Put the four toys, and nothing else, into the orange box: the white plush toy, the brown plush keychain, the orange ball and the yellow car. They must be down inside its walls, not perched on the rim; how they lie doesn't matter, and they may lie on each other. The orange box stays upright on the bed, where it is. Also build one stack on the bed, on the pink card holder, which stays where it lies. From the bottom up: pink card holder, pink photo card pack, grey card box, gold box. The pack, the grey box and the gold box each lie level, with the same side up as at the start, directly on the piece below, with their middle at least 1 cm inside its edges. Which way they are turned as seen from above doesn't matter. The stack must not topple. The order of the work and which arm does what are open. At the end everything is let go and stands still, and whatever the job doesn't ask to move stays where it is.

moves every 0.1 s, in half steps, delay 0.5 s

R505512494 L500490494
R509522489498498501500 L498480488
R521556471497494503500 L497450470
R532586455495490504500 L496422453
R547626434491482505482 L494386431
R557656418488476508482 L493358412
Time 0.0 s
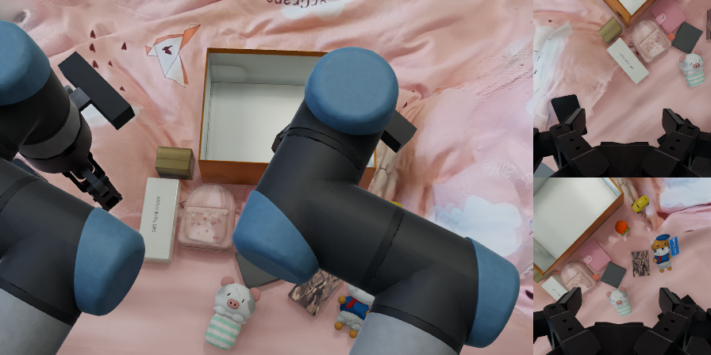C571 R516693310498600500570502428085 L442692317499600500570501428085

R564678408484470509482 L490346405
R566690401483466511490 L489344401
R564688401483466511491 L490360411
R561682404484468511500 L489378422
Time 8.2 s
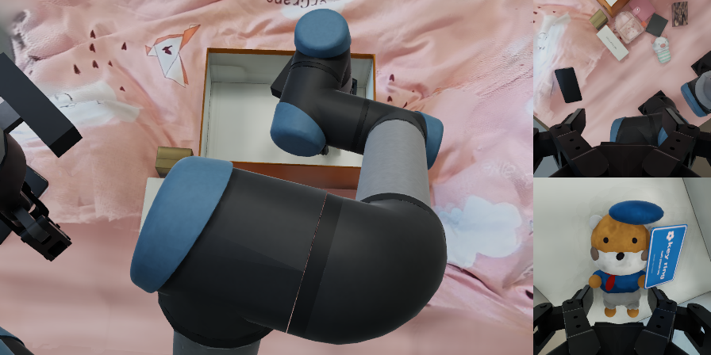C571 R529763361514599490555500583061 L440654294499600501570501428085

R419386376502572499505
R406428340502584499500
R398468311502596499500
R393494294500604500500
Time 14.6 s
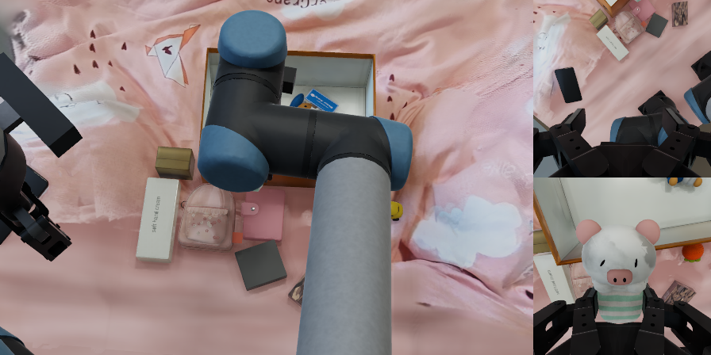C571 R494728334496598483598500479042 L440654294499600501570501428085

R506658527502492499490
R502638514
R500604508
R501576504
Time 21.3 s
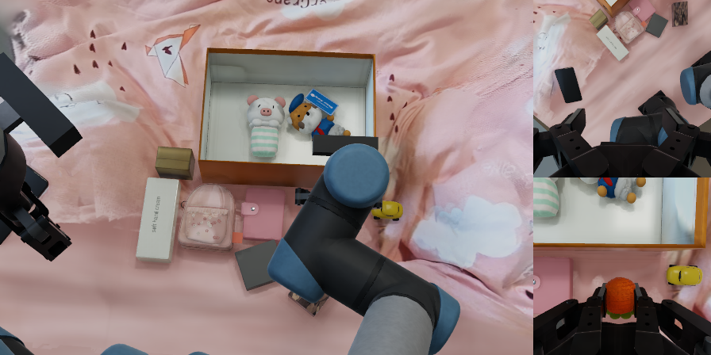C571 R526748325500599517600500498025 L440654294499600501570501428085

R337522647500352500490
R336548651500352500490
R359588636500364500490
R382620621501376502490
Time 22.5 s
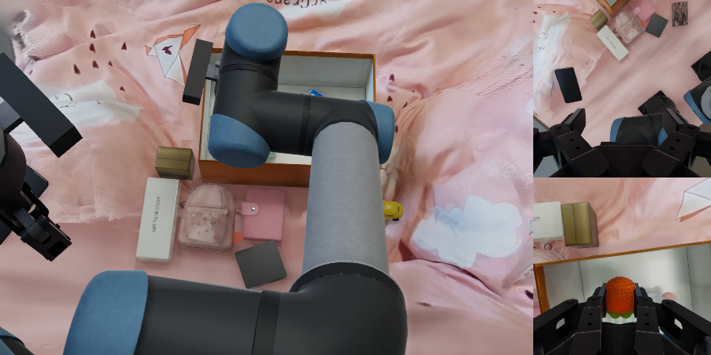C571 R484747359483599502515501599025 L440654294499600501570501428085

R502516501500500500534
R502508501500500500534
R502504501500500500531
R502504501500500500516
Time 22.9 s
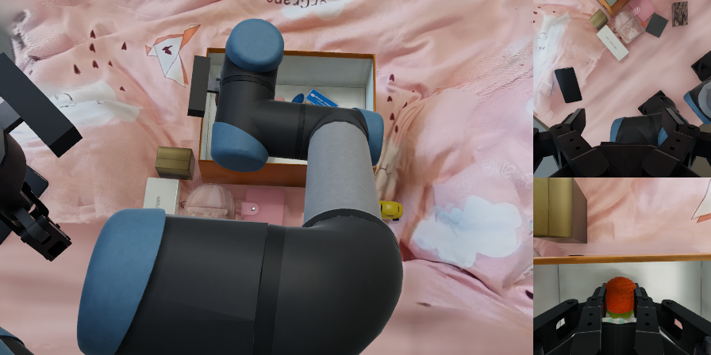C571 R484760362483599501507500600025 L440654294499600501570501428085

hold
hold
hold
hold
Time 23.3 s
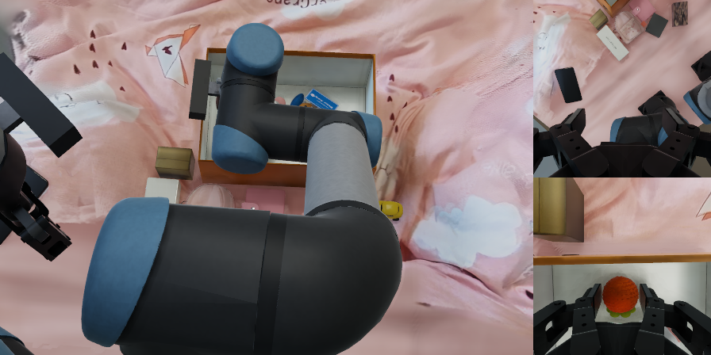C571 R484763362483599501507500600043 L440654294499600501570501428085

hold
hold
R500484500
R502470499
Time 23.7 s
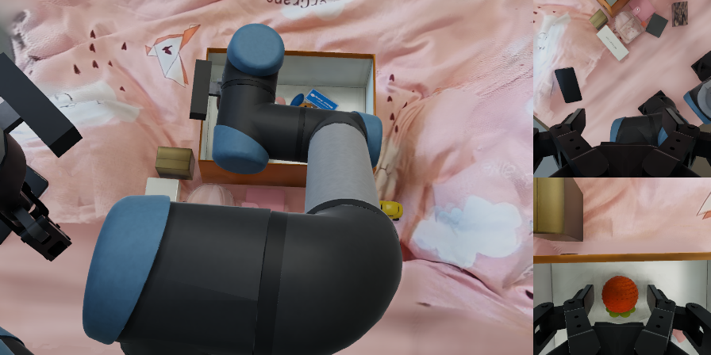C571 R484763362483599501507500600059 L440654294499600501570501428085

R506430500
R511390501
R528348496496530499500
R543318489490560501500
R566318476484596501500
R586326466479622500500
R605358454477640501500
R617388446475650501500
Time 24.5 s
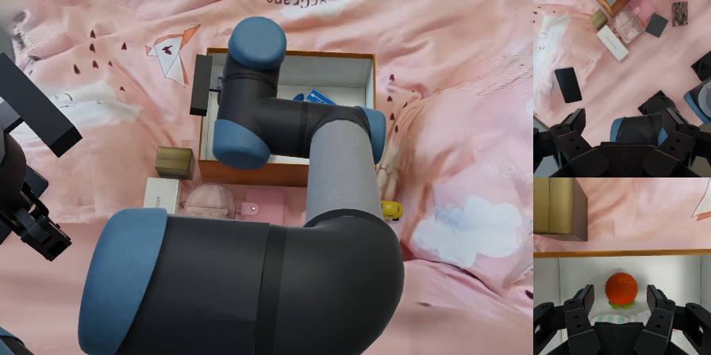C571 R485757362483598500507501600059 L440654294499600501570501428085

R626422441475654501500
R630448438475656501500
R629472434473658500500
R629490434473658500500
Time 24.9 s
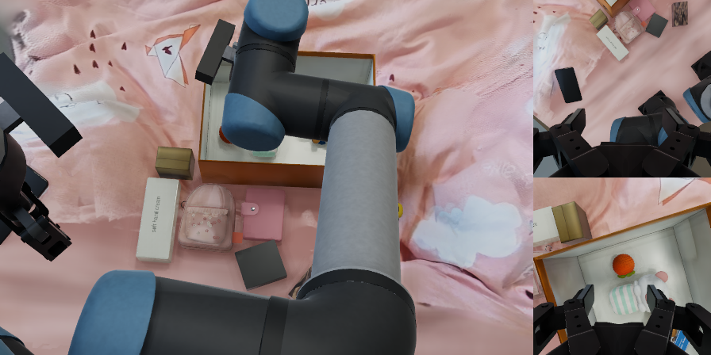C571 R492737359483598500540507591059 L440654294499600501570501428085

R626502433471658500500
R626508433473658502500
R626512433473658502500
R628514433473658502500
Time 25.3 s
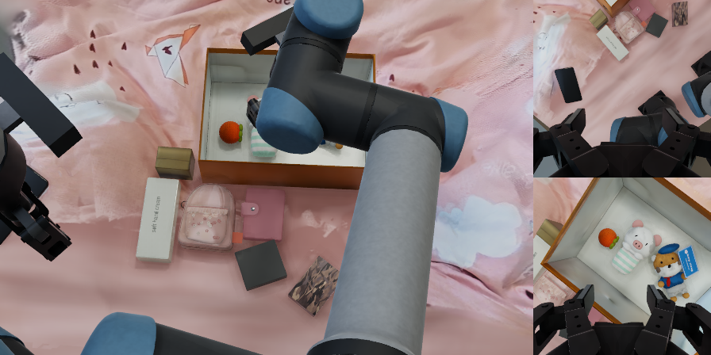C571 R507727353482598501586515549059 L440654294499600501570501428085

R634516431473658502500
R637518428471658502500
R642526424473654502500
R644534422473650502500
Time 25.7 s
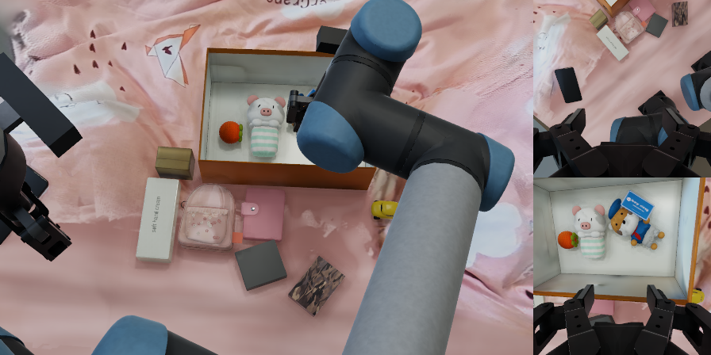C571 R522726345483598501597517484059 L440654294499600501570501428085

R623562430475634501500
R601586441479620500500
R563606458485586500500
R532616474490556501500
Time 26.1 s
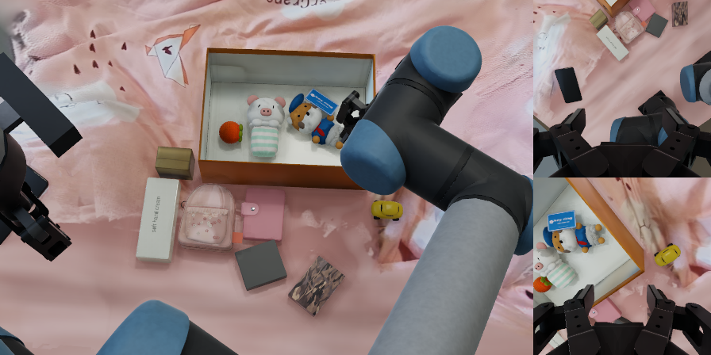C571 R538729337482598501566513426059 L440654294499600501570501428085

R510600484494532500500
R500580492496516501500
R496554495498508501500
R495532497
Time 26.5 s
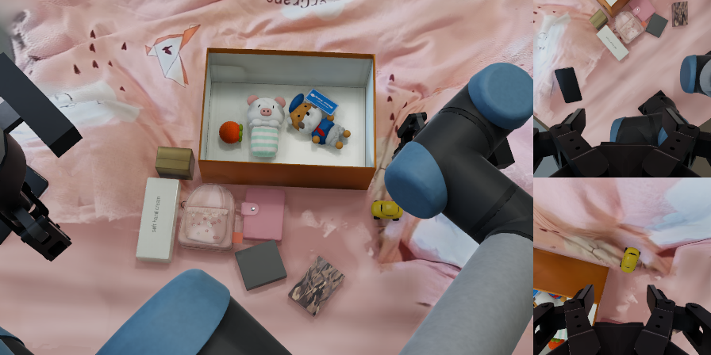C571 R554735329482598501515504401059 L440654294499600501570501428085

R498516499
R498508499
R498504499
hold
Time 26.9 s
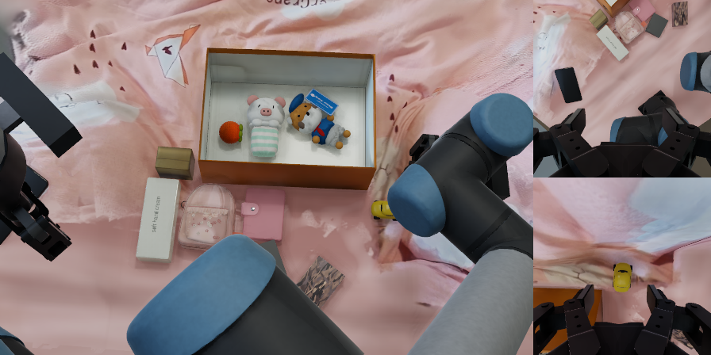C571 R556748327482598501497500400059 L440654294499600501570501428085

hold
hold
hold
hold
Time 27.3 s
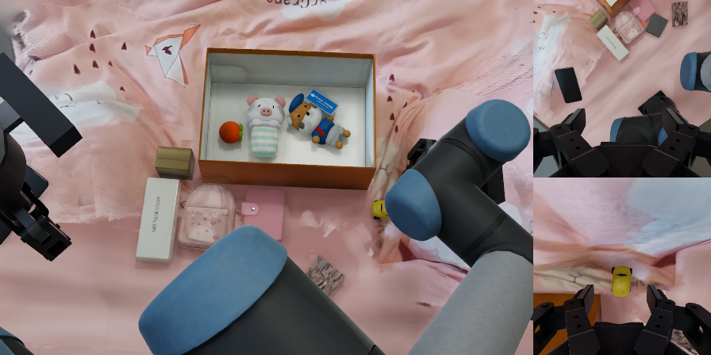C571 R556750327482598501496500400059 L440654294499600501570501428085

R498508501
R496518499500504500500
R490544501500506500500
R485566500499510498500
R484574501499508498500
R484576501500506500500
R485564500
R489552499
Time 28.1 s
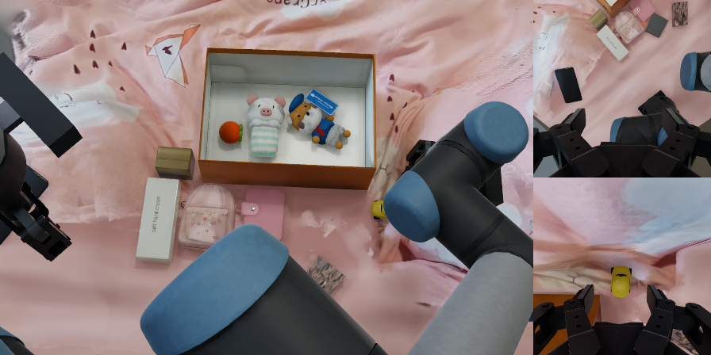C571 R556752326482598501495500400059 L440654294499600501570501428085

R492534500500502500460
R496520499500500500460
R498510501500500500460
R498504501
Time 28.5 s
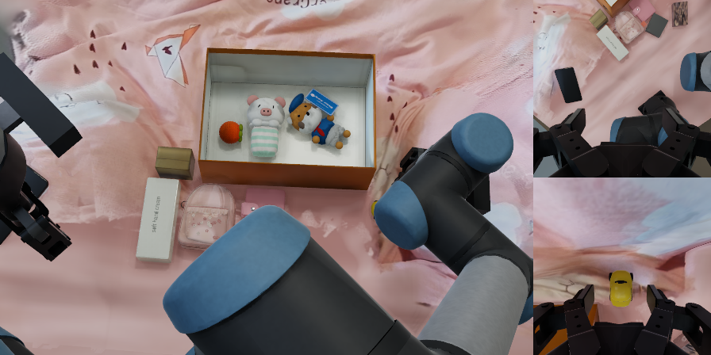C571 R554760327483598501491500400059 L440654294499600501570501428085

R498502501500500500460
R498502501500500500464
R498500501500500500476
R500500500500500500476
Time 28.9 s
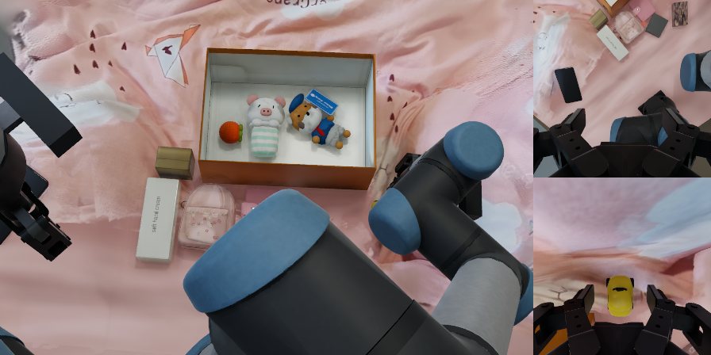C571 R553765326483598502491500400054 L440654294499600501570501428085

R500486500500500500476
R500474500
R500434500
R501394502
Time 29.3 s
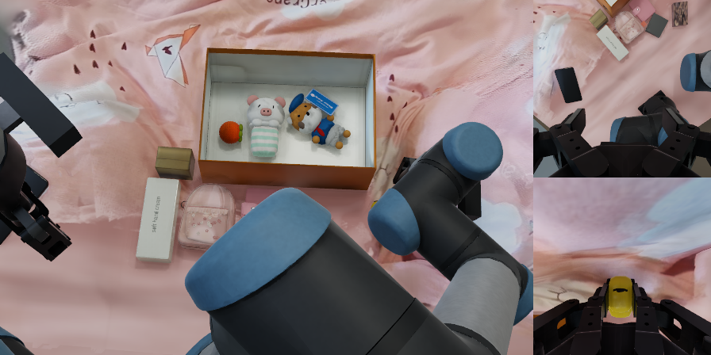C571 R553765326483598502490500400024 L440654294499600501570501428085

R501346504501486498490
R501308504501472498490
R484296515501456498490
R468296524502442499490
R431330550502430499490
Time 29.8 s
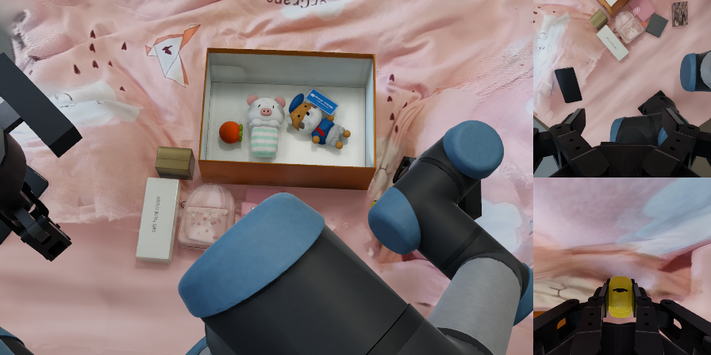C571 R553762326482598501491500400024 L440654294499600501570501428085

R400362572502420499490
R367416594502410499490
R343458612501402498490
R340516615499402498490
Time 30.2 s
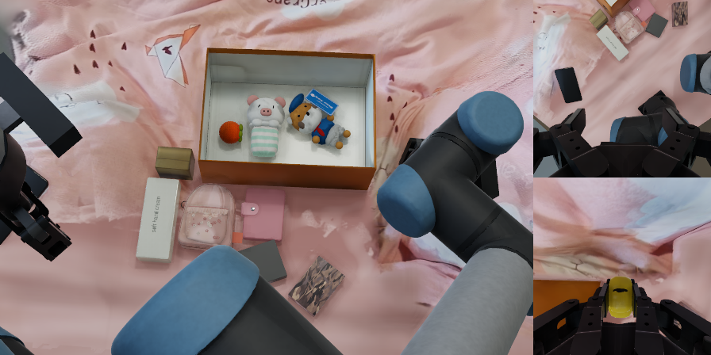C571 R552743327482598500500500400024 L440654294499600501570501428085

R343560612499402498490
R373612590500410500490
R402652571500416500490
R437670546502434499490
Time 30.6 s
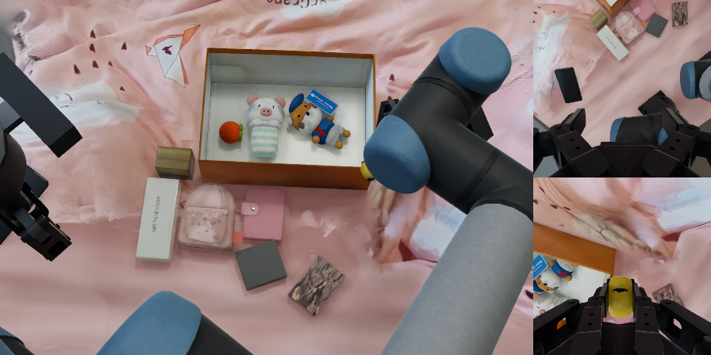C571 R541726335483598495531500405024 L440654294499600501570501428085

R464678527502450499490
R481658514502468499490
R491636505500480500490
R496602501500490500490
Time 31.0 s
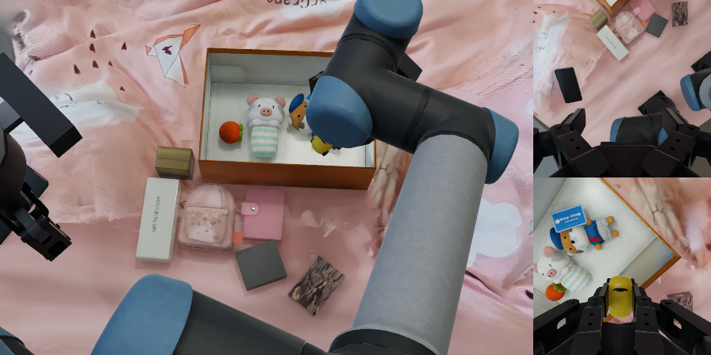C571 R523732348487598488566500425024 L440654294499600501570501428085

R500574500
R502546499500498500525
R502526499500498500525
R502514499500498500525
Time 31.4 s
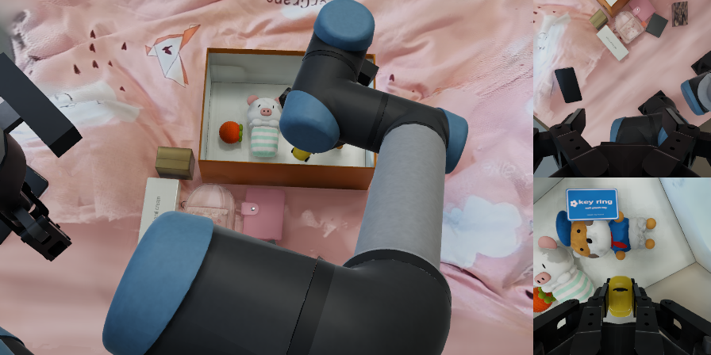C571 R517752352490599486582500442024 L440654294499600501570501428085

R502506499500498500525
R502502499500500500523
R502502499500500500509
hold
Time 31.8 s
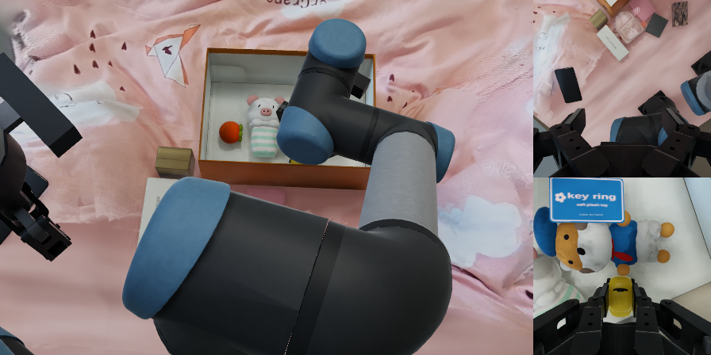C571 R517763352490598486583500445024 L440654294499600501570501428085

hold
R503486503
R502472506
R503432511
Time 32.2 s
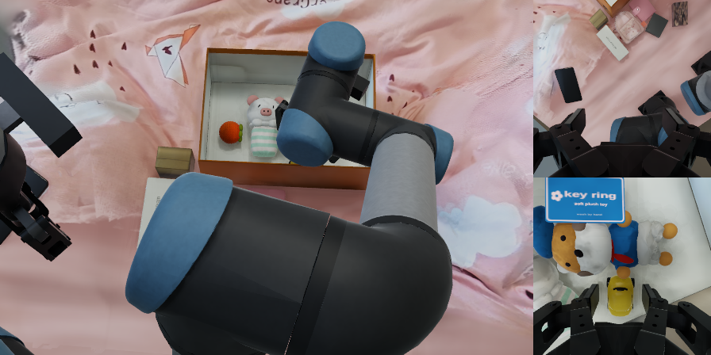C571 R517764352490598486583500445049 L440654294499600501570501428085

R503394518
R505350515503502497530
R505318511505502496530
R506318484507504494530
R504328457508506493530
R505370413510506493521
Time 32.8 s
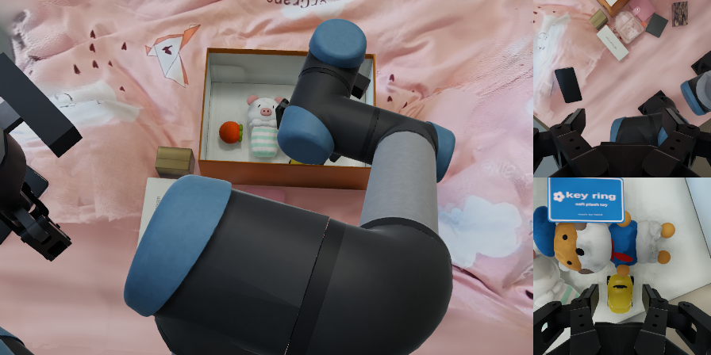C571 R517763352490598485583500445049 L440654294499600501570501428085

R506410375510508493507
R508464337512510492500
R507506312514510490500
R506540296514510490500
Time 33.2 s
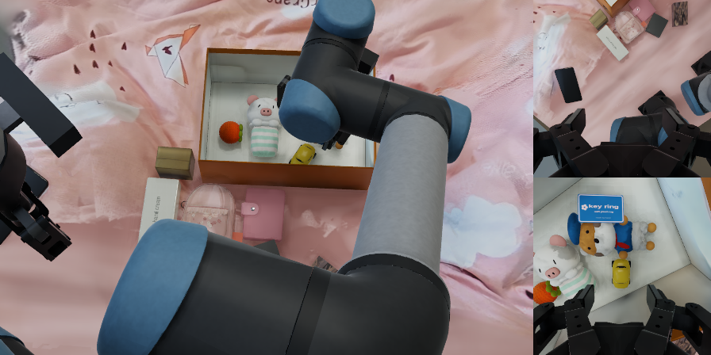C571 R517743353491599486583500444065 L440654294499600501570501428085

R506562289514510490500
R506576296514510490500
R504582305512510490500
R503584334510508493500
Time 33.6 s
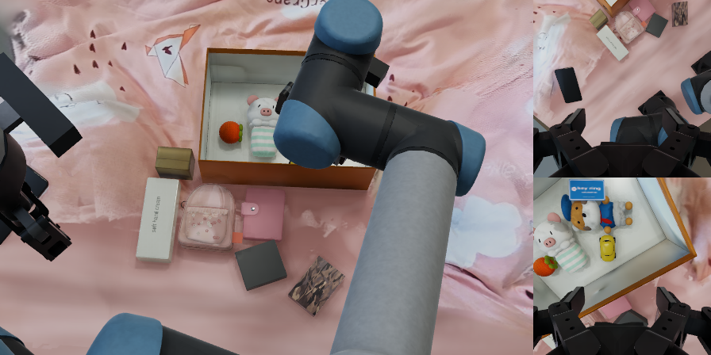C571 R518731340493599491581500442079 L440654294499600501570501428085

R502582362507506494500
R500570404505504496500
R500560437
R500540465
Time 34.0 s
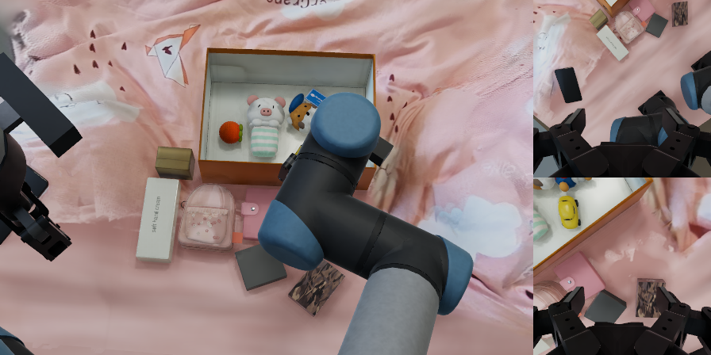C571 R519736318497600495579500439079 L440654294499600501570501428085

R501524481
R502512491
R501504496
hold
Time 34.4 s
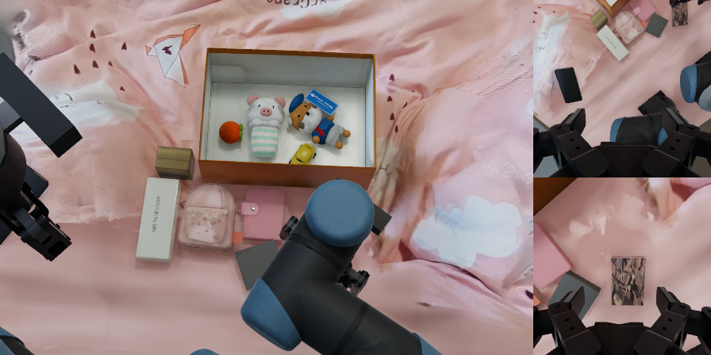C571 R520747297500600499577500436079 L440654294499600501570501428085

hold
hold
hold
hold
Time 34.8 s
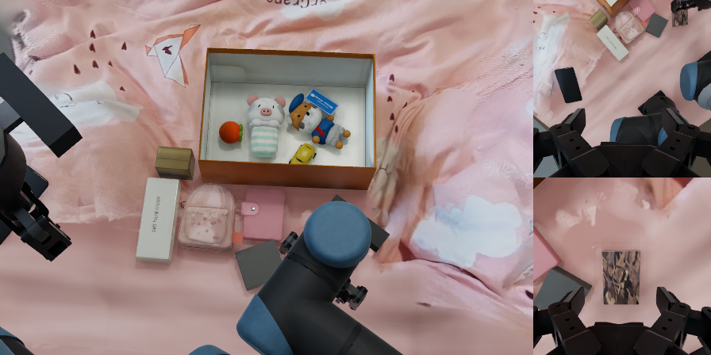C571 R520751294500600500577500436079 L440654294499600501570501428085

hold
hold
R500510500
R500520500
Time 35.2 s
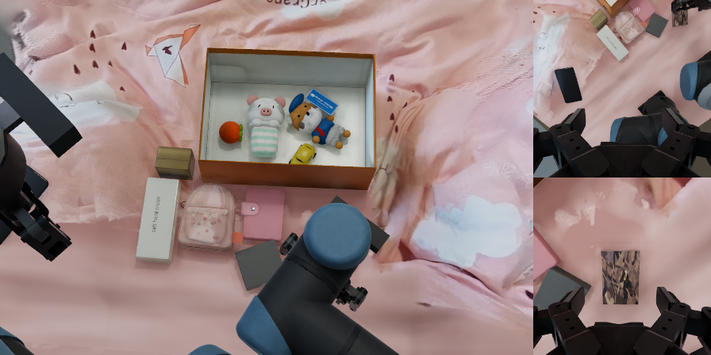C571 R520751294500600500577500436079 L440654294499600501570501428085

R500542500
R500564500
R500572500
R500574500
R499562498
R499550498
R499534498500500500460
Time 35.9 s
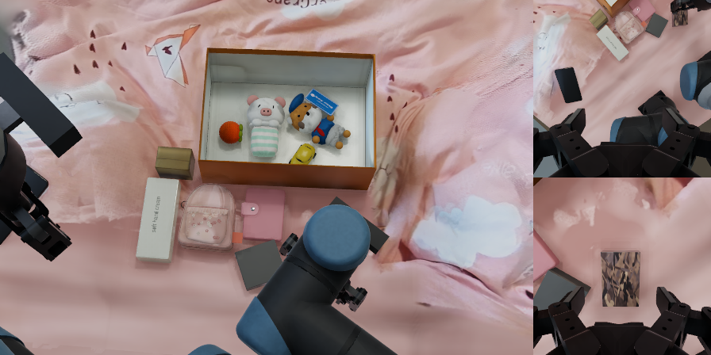C571 R520752294500600500577500436079 L440654294499600501570501428085

R499520498500500500460
R499510498500500500460
R500506500
R500504500500500500460
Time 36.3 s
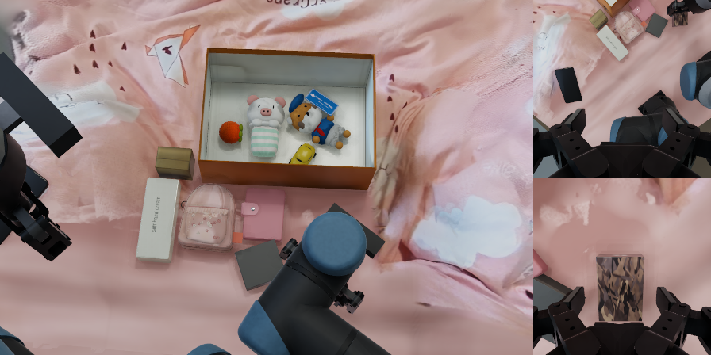C571 R520762294500600500577500436079 L440654294499600501570501428085

R500502500500500500460
R500502500500500500460
R499500498500500500460
R499500498500500500460
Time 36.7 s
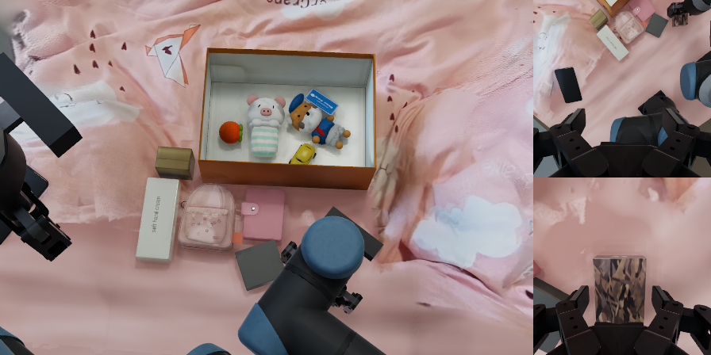C571 R520764294500600501577500436063 L440654294499600501570501428085

R498488501
R498478501
R488446514498492501490
R479418529500486500490
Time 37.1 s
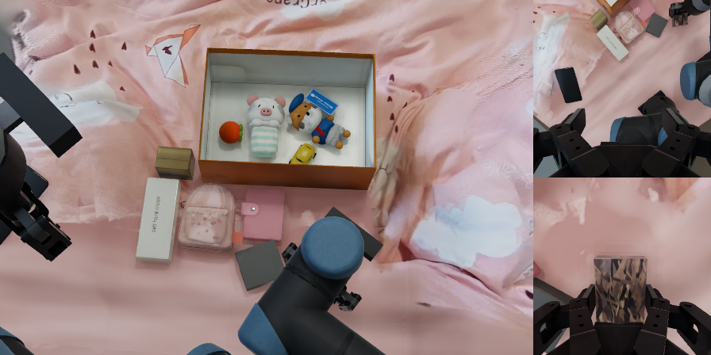C571 R520765294500600501577500436051 L440654294499600501570501428085

R457398567500458500490
R437384598500434500490
R418396625500412500490
R405412643500398500490
R406454639500404500490
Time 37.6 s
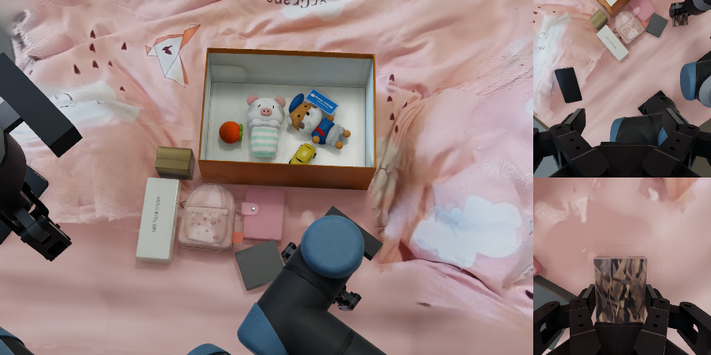C571 R519762294500600500577500437051 L440654294499600501570501428085

R412490631500414500490
R429534605500436500490
R443568582502454499490
R462578555502472499490
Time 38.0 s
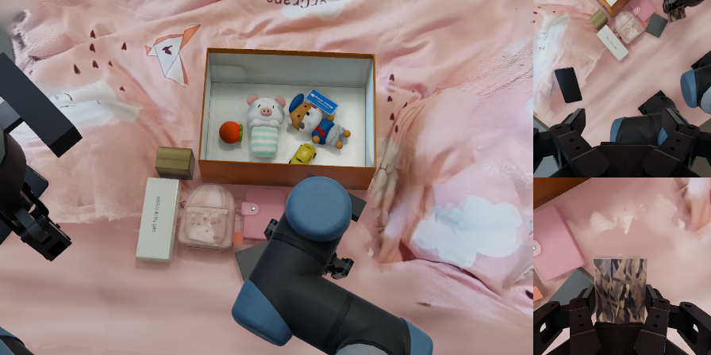C571 R513750304500600500590500456051 L440654294499600501570501428085

R475578537502484499490
R486564523502492499490
R491550513
R495532506
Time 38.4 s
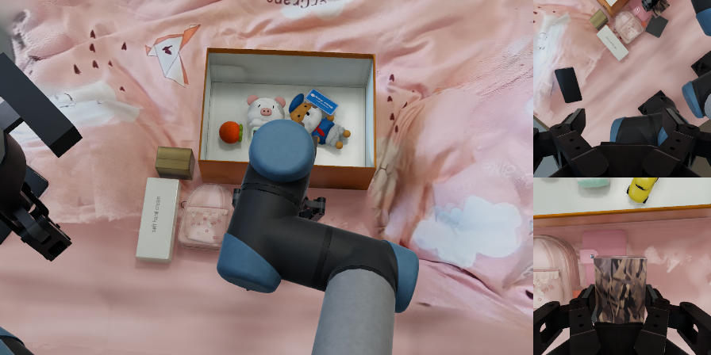C571 R503748319500600499600500491051 L440654294499600501570501428085

R497520503
R498510501
R498504501
hold
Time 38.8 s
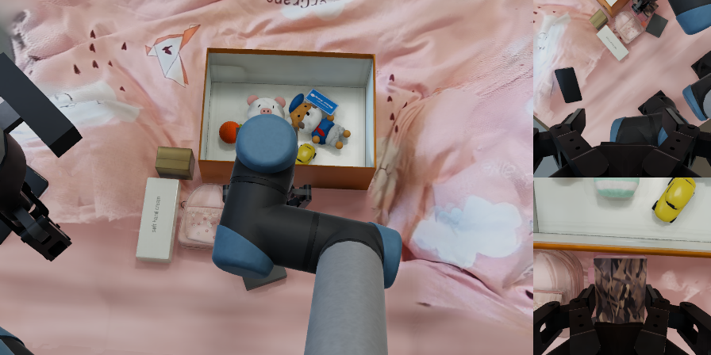C571 R500757324500600500600500500051 L440654294499600501570501428085

hold
hold
R498500501500500500524
R500500500500500500524
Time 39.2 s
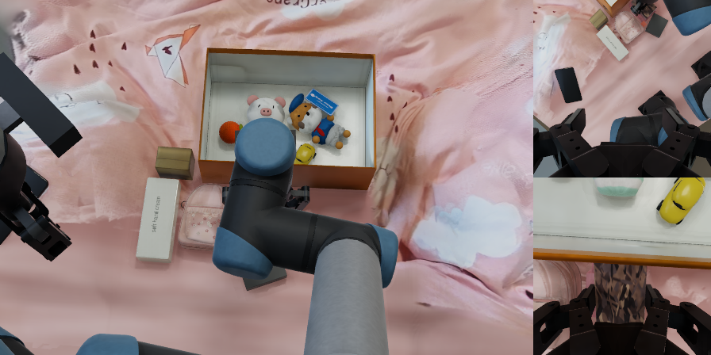C571 R499760325500600500600500500051 L440654294499600501570501428085

R501500502500500500524
R501498502500500500524
R501492498500500500524
R500486492500498500509
